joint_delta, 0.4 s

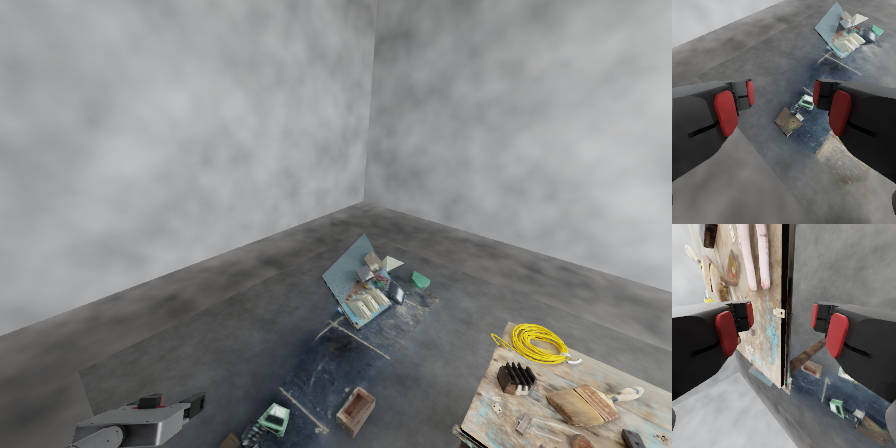R joints 94 -85 42 95 -39 -94 -2, 506 -504 -2, 51 -48 -71, -52 49 -70, 106. L joints -82 -95 102 -102 20 50 -19, 702 437 -8, 74 4 -67, 2 -100 -3, 106. Torso joints 542. Base. Camera 121 1 824, 92 -2 -40, 0 -100 3

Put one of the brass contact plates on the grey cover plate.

R500499500499499500500455 B500500500
